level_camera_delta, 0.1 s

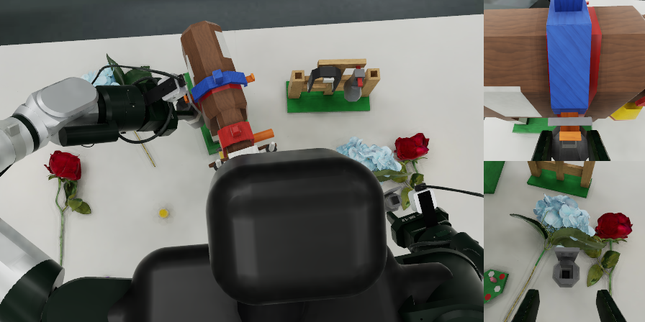R 351 1045 119, -21 76 61, 95 0 32, 56. L -124 965 333, 74 63 26, 33 0 -94, 31. Camera 1192, 0 98 22, 100 0 0

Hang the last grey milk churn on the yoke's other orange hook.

R500500500500500500499 L500501501500500500469
